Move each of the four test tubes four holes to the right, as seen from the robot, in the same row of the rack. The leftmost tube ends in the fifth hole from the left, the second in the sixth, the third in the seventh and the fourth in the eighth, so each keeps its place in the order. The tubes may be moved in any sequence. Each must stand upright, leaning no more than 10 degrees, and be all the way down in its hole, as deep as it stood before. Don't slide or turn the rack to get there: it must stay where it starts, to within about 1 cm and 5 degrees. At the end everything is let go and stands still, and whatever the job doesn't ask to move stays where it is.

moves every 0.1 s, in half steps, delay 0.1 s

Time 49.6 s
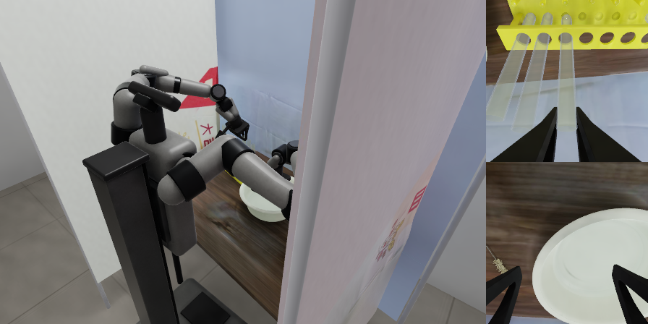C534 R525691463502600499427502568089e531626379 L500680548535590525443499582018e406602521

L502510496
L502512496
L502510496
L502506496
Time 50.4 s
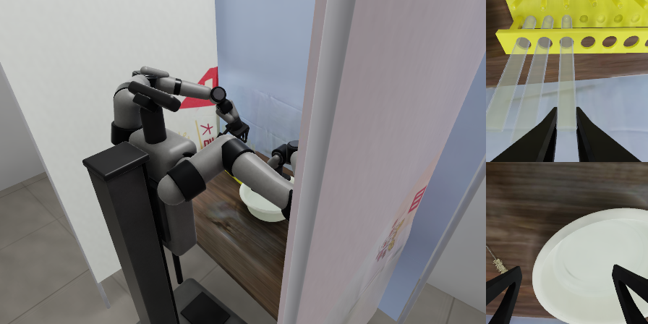C534 R525691463502600499427502568089e531626379 L500682548535590524443500582018e406603522

hold
hold
hold
L502500499500500500514
L500500500500500500511
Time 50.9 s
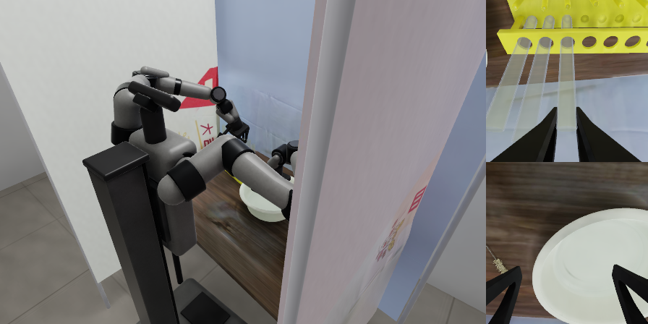C534 R525691463502600499427502568089e531626379 L500682548535590524444500583019e407603522

L500500500500500500506
hold
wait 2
L489490496
L481480493
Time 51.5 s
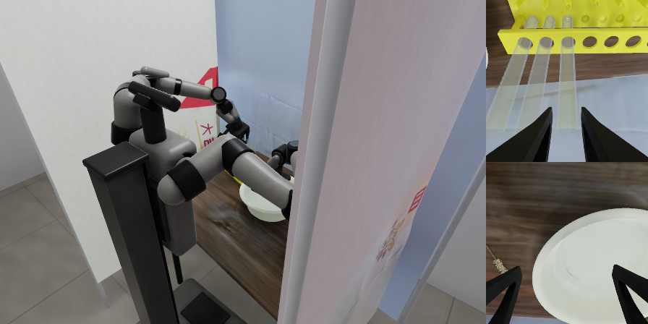C534 R525691463502600499427502568089e531626379 L500682547535590524444500583028e406602521

L471468485
L464460483
L475474490
L489490502
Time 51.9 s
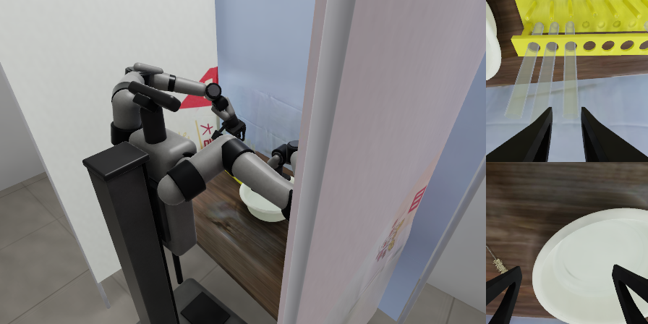C534 R525691463502600499427502568089e531626379 L496676544536590523445501583028e401599520

L494500502
L497502500
hold
L496502498
hold
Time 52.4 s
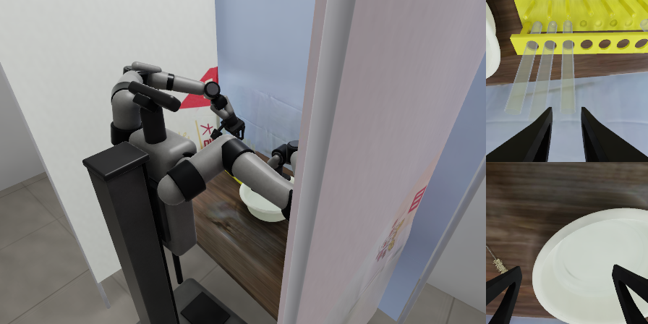C534 R525691463502600499427502568089e531626379 L495675544536590524444500583028e400598519

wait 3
L496498511e497500500
L487498537500500497500e493504501
L473498573503500495500e484508503
L449498604e477512504
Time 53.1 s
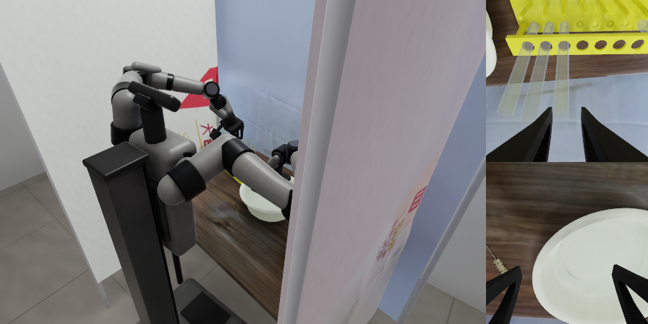C534 R525691463502600499427502568089e531626379 L494676548537590524444500583028e400598520

L429502611e474512504
L412506607e473512502
L409508591497498503500e476512502
L418506570497496505500e481510503
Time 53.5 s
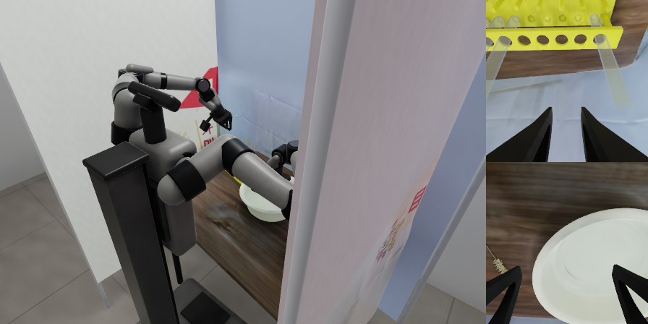C534 R525691463502600499427502568089e531626379 L479676570537589525444500583028e395600520

L449504541e490506501
L480502514e496502501
hold
hold
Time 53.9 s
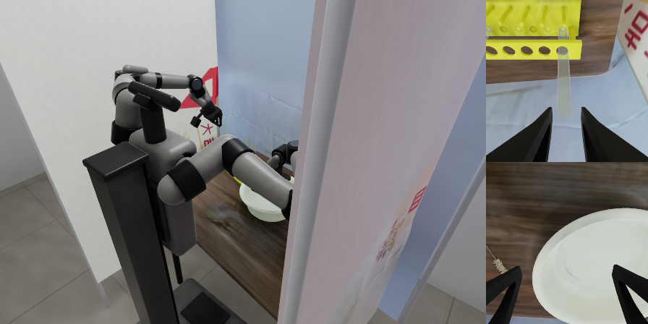C534 R525691463502600499427502568089e531626379 L469677578535590526442499581028e392601520

hold
hold
L507502502
L511506504
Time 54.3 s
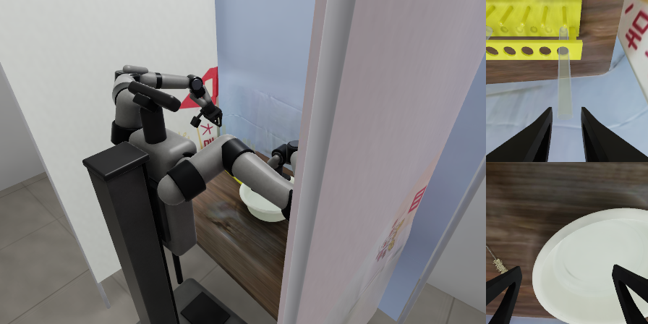C534 R525691463502600499427502568089e531626379 L470677578535590525442499582028e392602520

L508506503
L505506503
L507506505
L510508505
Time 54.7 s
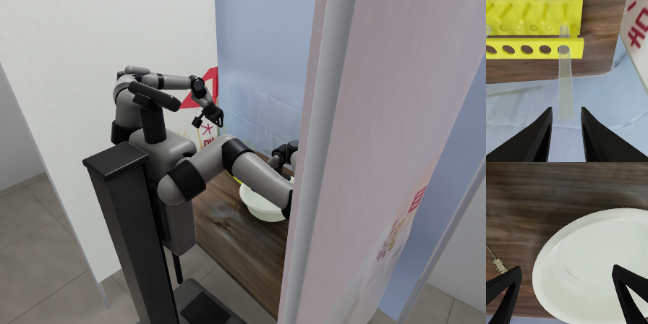C534 R525691463502600499427502568089e531626379 L471678578535590525442499582028e394603521

L508508503
L508508503
L507506505
L505504503
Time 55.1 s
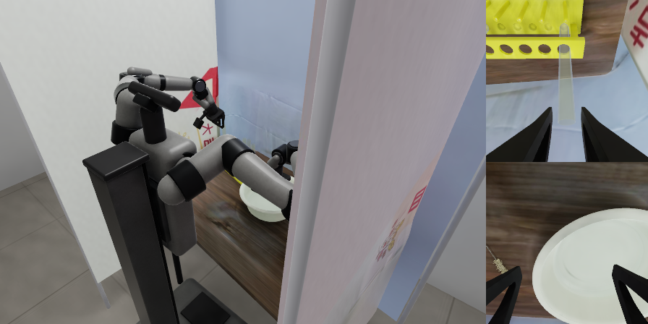C534 R525691463502600499427502568089e531626379 L472679579535590525442499582028e395604522

L505504503
L507504505
L508506506
L508506506
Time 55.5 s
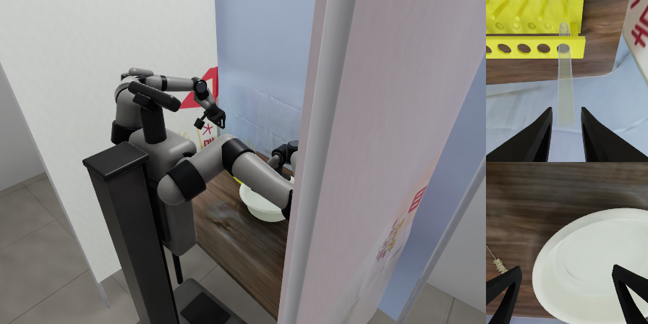C534 R525691463502600499427502568089e531626379 L473680580535590525442499582028e397605522

L507506505
L508506503
L508506503
L508504503
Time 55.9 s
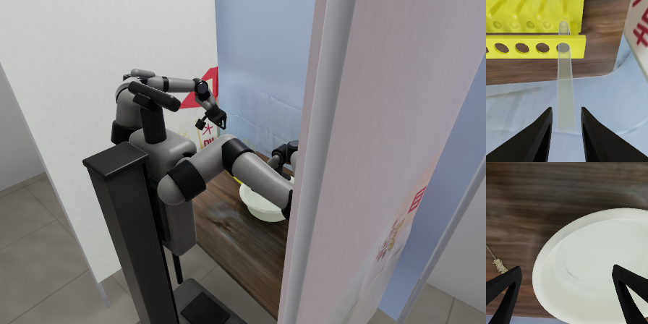C534 R525691463502600499427502568089e531626379 L474682581534590525442499582028e398606523

L505502503
hold
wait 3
L502498496500502500495
L502500490500502500495
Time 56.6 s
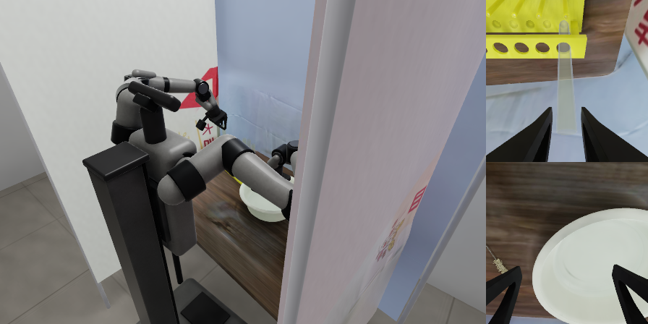C534 R525691463502600499427502568089e531626379 L475682581535590525443499582027e399606523

L502500493500500500492
L502500496500500500492
L504492502500498500492
L510484502500498500492
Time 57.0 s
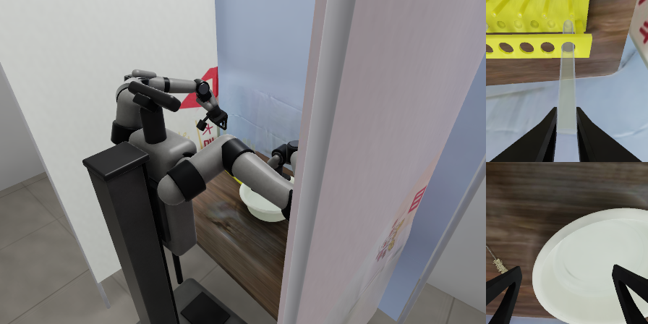C534 R525691463502600499427502568089e531626379 L476682579535590524443500582018e399606523

L503474503501498502495
L503462500501500502495
L498450501502500499506
L500444500
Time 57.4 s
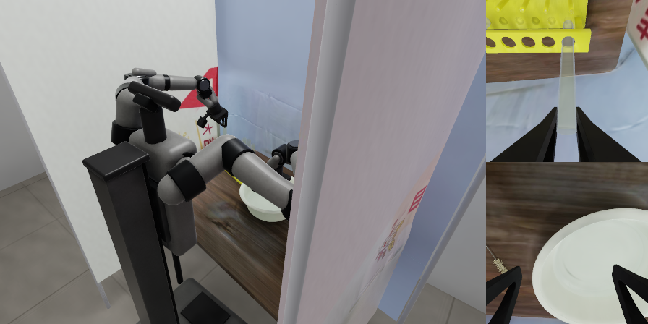C534 R525691463502600499427502568089e531626379 L477678580534591524443500582018e399604522

L499440498
L499438498
L500436497
L502438496
